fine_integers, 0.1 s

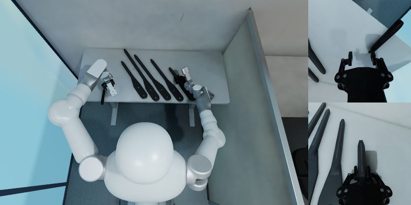R 699 -188 28, 72 48 -50, 55 -83 0, 24. L 554 312 92, 7 4 -100, -57 82 0, 46. Camera -4 -19 1202, 38 0 -93, 5 -100 2
69901,-18771,2769,-23866,-7181,-13818,2409,55405,31234,9214,-9213,29192,313,4600

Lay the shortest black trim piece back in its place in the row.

69899,-18753,2491,-23866,-7184,-13791,1116,55404,31227,9207,-9211,29206,283,4616
